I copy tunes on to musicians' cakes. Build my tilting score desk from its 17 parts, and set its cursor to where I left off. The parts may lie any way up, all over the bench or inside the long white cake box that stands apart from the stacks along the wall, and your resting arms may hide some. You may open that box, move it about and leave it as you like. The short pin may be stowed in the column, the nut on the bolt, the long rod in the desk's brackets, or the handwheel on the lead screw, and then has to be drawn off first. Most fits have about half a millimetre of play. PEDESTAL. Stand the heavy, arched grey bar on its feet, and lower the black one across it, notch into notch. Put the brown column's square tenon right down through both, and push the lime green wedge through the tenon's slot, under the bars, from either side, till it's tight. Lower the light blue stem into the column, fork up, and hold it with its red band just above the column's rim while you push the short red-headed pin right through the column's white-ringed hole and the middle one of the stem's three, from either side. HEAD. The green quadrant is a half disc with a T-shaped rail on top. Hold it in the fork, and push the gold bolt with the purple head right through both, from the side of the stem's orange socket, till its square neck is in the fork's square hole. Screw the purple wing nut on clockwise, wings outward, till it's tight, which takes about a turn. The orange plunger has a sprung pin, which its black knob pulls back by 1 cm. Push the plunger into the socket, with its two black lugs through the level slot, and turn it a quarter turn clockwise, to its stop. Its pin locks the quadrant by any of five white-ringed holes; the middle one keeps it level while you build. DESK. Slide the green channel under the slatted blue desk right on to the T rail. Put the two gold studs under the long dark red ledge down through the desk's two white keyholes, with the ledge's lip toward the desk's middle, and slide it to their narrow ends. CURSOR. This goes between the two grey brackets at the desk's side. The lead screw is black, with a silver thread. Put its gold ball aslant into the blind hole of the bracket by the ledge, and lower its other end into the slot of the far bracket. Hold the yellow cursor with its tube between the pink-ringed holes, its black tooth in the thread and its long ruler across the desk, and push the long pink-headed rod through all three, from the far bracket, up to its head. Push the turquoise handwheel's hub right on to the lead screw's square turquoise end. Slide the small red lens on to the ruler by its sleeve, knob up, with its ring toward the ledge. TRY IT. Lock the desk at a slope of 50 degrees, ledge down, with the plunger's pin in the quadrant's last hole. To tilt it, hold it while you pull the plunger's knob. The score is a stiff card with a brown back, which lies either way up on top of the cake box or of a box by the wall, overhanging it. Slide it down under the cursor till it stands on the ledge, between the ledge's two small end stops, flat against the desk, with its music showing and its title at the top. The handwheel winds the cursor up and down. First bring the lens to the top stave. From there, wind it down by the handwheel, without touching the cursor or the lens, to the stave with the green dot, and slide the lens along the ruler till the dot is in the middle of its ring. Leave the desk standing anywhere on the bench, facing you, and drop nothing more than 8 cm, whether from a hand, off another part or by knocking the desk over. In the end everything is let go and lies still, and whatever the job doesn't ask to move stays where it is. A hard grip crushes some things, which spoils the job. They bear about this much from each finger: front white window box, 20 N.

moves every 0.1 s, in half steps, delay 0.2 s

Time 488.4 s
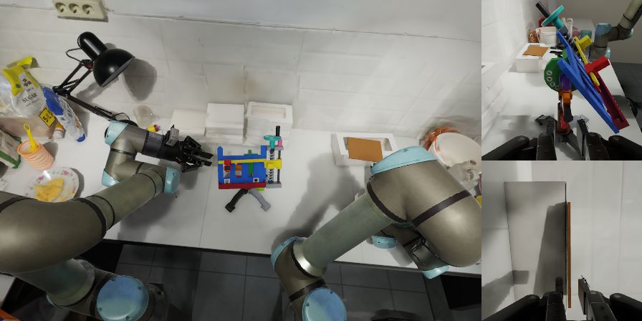C556 R641739410515499599500400499020 L478702388587550504504501400027

R503500528
R503500522
R501502518
R503500516
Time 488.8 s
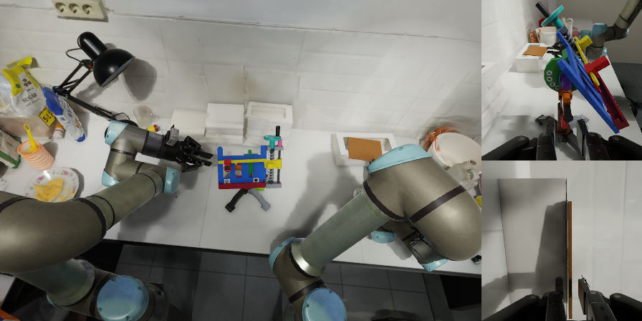C556 R642739414515499599500400499020 L478702388587550504504501400027

R503500514
R500500508
R500502506
hold
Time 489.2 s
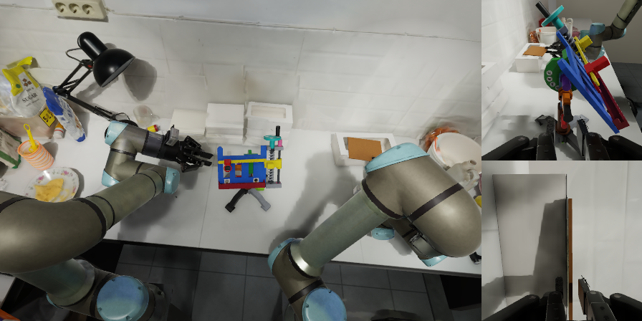C556 R642739417515499599500400499020 L478702388587550504504501400027

hold
R498502500502500502480
R498502500502500502480
R498502500500500502481
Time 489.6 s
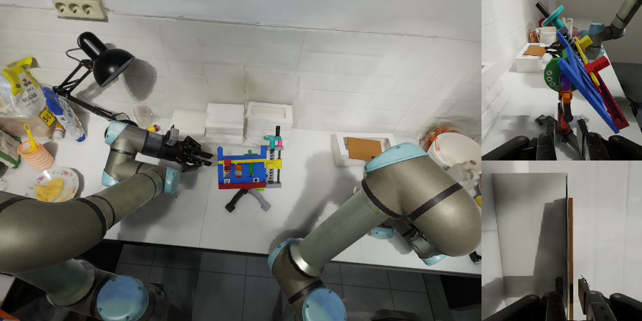C556 R642739417515498599500400498020 L478702388587550504504501400027

hold
hold
hold
hold
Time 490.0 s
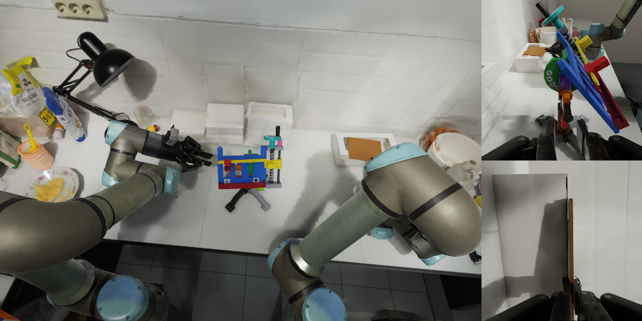C556 R642739417515499599501400499005 L478702388587550504504501400027

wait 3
R500490500
R500482500
R500438500
R502402500
R502374500
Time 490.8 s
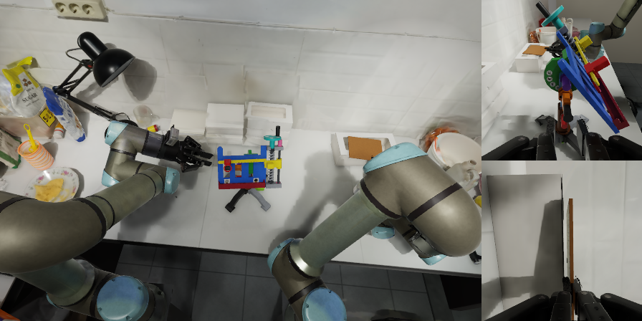C556 R642736417515499599501400499005 L478702388587550504504501400027

R502376500
R502376500
R502376500
R502376500
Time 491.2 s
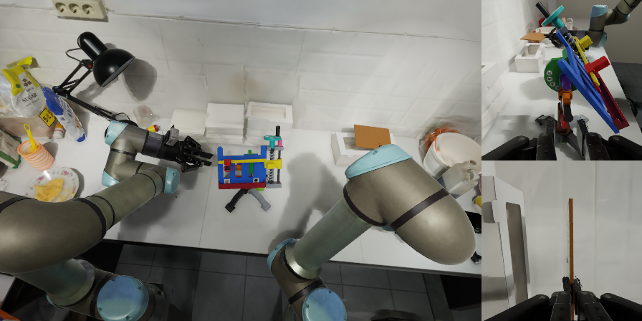C556 R642713417515499599501400499005 L478702388587550504504501400027

R502376500
R502376500
R502376498
R502376498
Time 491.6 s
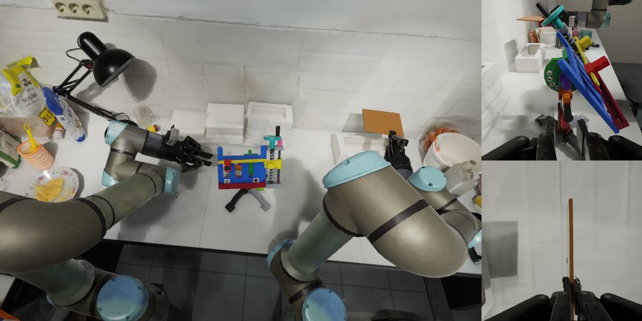C556 R642690417515499599501400499005 L478702388587550504504501400027

R502376498
R502378500
R502376498
R502422498
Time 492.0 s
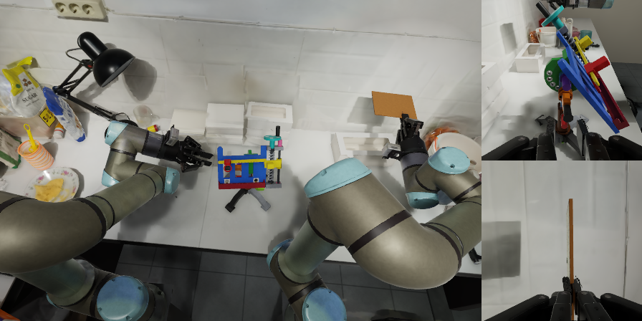C556 R642668417515499599501400499005 L478702388587550504504501400027

R502466498
hold
hold
hold
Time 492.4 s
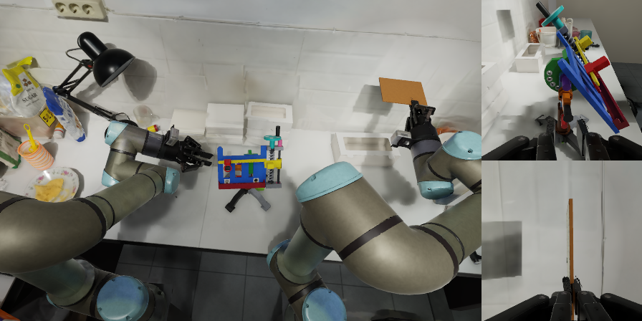C556 R642658417515499599501400498005 L478702388587550504504501400027

R498498504500498500496
R483494513502492504496
R461486528504484510496
R436476541505474518496
R414470550505466522496
R395466553503458528496
R377466556501452530496
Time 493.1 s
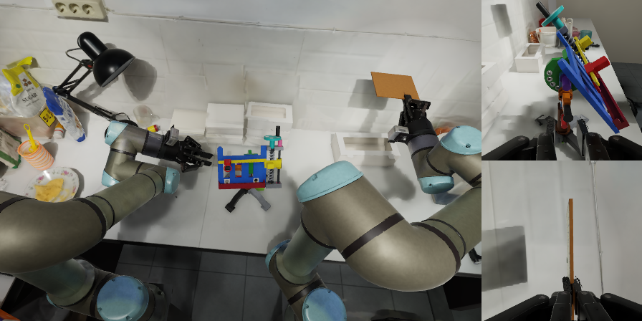C556 R632654423501497600510401496005 L478702388587550504504501400027

R360464553498446534496
R346466548492442534496
R338468536486438535496
R331472526480436533496
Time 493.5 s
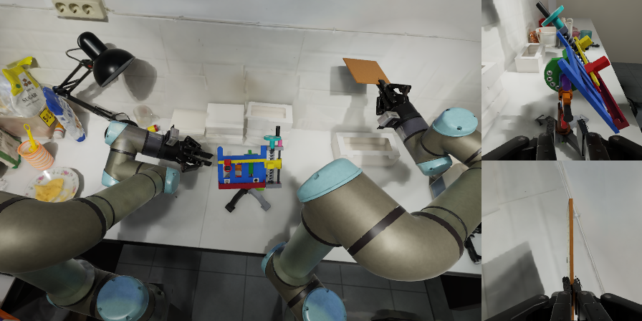C556 R608648433469494595531405504005 L478702388587550504504501400027

R330478512474436531496
R332484500469436528496
R339490486463436524496
R349496475461438518496
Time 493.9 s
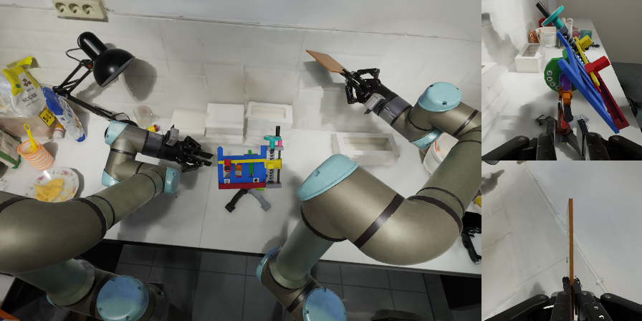C556 R576643436434498575542416534005 L478702388587550504504501400027

R360502469459442512496
R374508464456448506496
R390510459458452502496
R404512459460458498496
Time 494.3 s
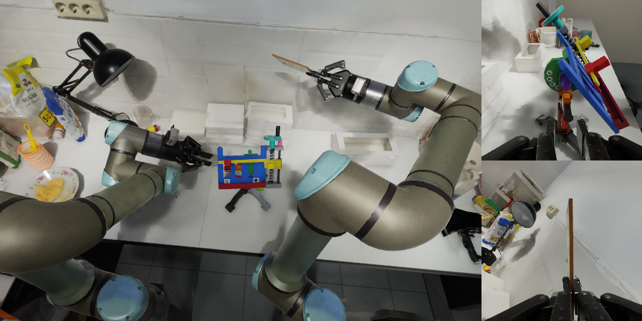C556 R550643431411506545530433568005 L478702388587550504504501400027

R420512462466462496496
R436514465470470493496
R452512470474476493496
R465510478480482493496
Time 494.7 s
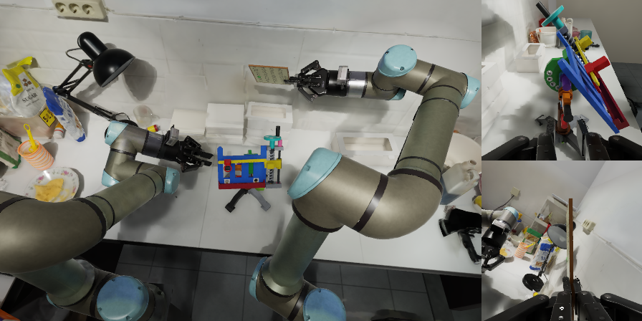C556 R535645424403516519509451587005 L478702388587550504504501400027

R479506487488488497496
R492504494496496498496
hold
hold
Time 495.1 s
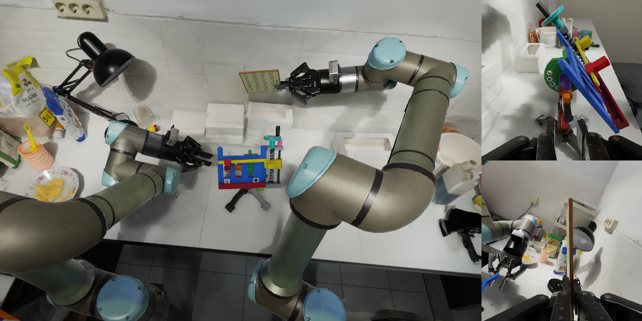C556 R530647420402520509500459591005 L478702388587550504504501400027

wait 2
R496498498500498500496
R490502493494494498496
R477506485488488495496
R469514478480482491496
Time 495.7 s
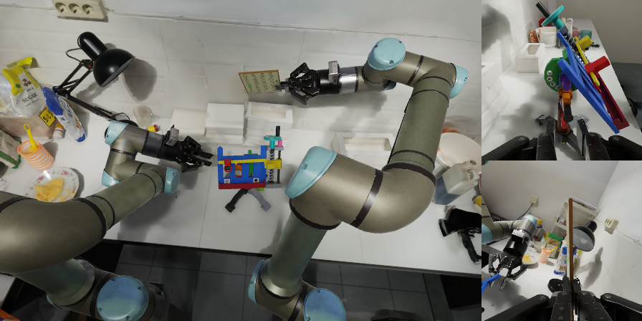C556 R529647420402520508499460591005 L478702388587550504504501400027

R460516470473478485496
R458522462467474482496
R454526456465472476496
R456530454462470470496
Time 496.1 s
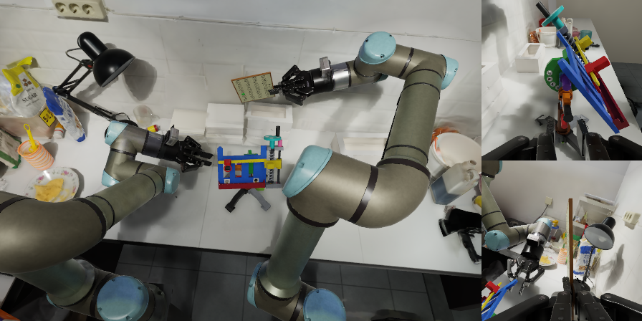C556 R523649415404528492484475596005 L478702388587550504504501400027

R460532452460470462496
R466536454460470456496
R472538455461472450496
R476538461465474446496
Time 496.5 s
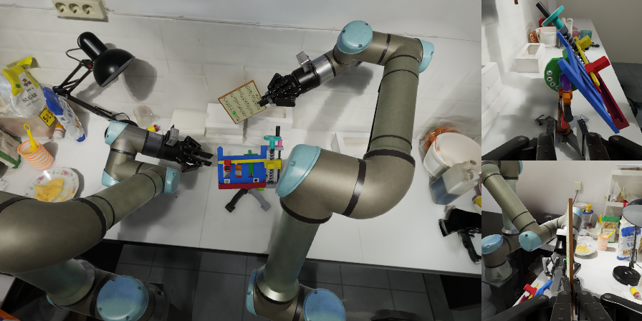C556 R515655406417543465464505593005 L478702388587550504504501400027

R484536467469478441496
R489536475475482437496
R495534482481486435496
R496530490487488435496
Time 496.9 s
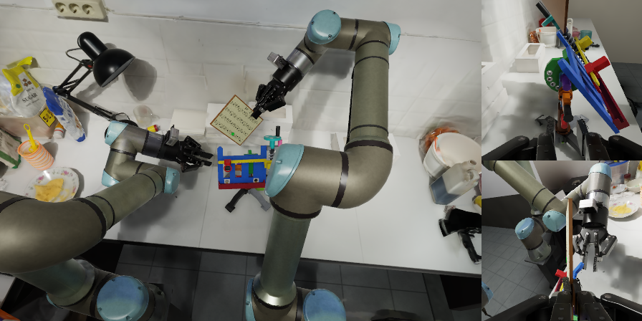C556 R512661399443560444459538583005 L478702388587550504504501400027

R500526500493490438496
R498522506497492442496
R500516510501496446496
R499512512506498452496
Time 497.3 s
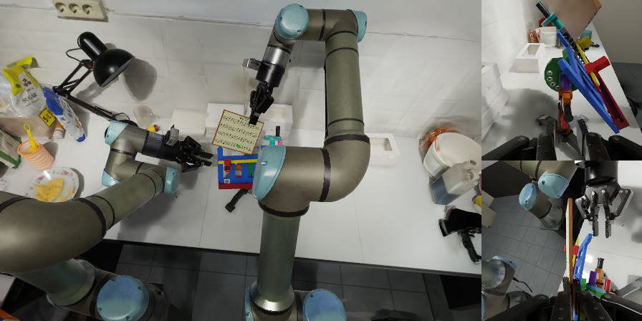C556 R512666398474573437473557578005 L478702388587550504504501400027

R499510514508498458496
R497508514506498468496
R499506512505500476496
R498504508503500486496
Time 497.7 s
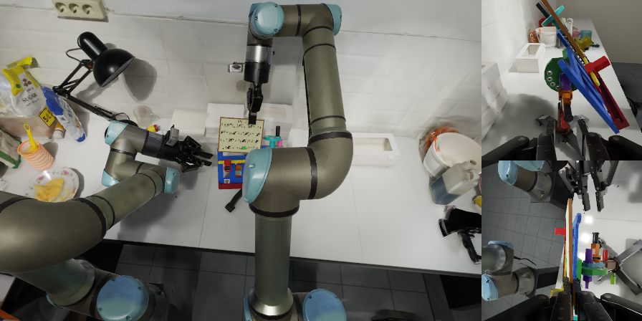C556 R511667400497580440488559580005 L478702388587550504504501400027

R500502504502500494496
hold
hold
hold
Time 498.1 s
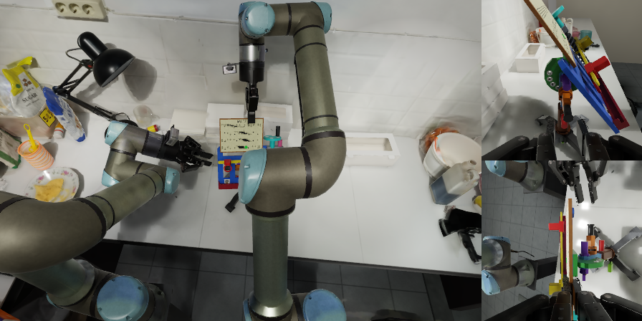C556 R511667401502581441492559581005 L478702388587550504504501400027

hold
R500512494
R499520488
R501524482
R501522480
R499524480
